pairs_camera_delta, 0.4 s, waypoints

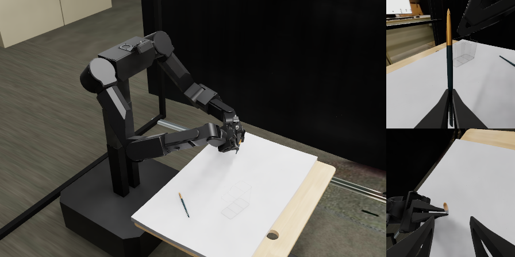R 181 63 1782, 66 26 70, 15 87 -47, 48. L 201 88 1878, 10 69 -71, -99 6 -9, 5. Base. Camera 1243, 0 -83 -56

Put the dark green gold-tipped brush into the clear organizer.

R: position x=+20 y=+6 z=+20 rotation rx=+0.7 ry=-0.5 rz=+0.2 grip=-1 | L: position x=+0 y=+0 z=-1 grip=-5 | base forward=+0 left=+0 turn_left=+0.0
